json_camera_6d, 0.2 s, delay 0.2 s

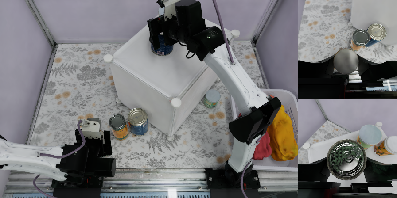R 46 -233 804, -48 -44 76, 84 -47 26, 85. L -188 149 857, 7 -52 85, 100 6 -5, 66. Camera 945, -2 -51 -86
{"right": {"position": [0.046, -0.233, 0.804], "rotation": [-0.246, -0.765, -0.595, 0.841, -0.473, 0.261], "gripper": 0.085}, "left": {"position": [-0.188, 0.149, 0.857], "rotation": [0.022, -0.851, -0.525, 0.997, 0.058, -0.052], "gripper": 0.066}}

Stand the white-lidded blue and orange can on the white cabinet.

{"right": {"position": [0.049, -0.232, 0.804], "rotation": [-0.250, -0.770, -0.587, 0.844, -0.470, 0.258], "gripper": 0.045}, "left": {"position": [-0.188, 0.148, 0.857], "rotation": [0.022, -0.850, -0.526, 0.997, 0.058, -0.052], "gripper": 0.025}}
